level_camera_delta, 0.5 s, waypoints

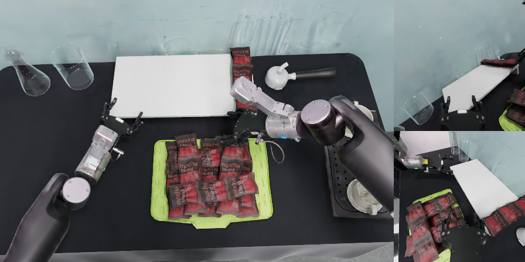R 61 739 370, -69 65 31, 42 1 91, 69. L -207 751 428, 34 12 93, 86 36 -36, 69. Camera 862, -2 90 44, 100 2 0

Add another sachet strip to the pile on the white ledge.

R460508350500434498501
